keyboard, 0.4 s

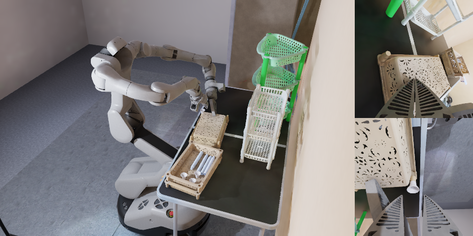R 173 1167 1848, 25 77 59, -92 0 38, 48. L 246 1189 1784, 6 60 -79, -45 -69 -56, 0. Camera 1253, 0 56 83, 100 0 0

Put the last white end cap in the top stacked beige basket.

R> d1 f21
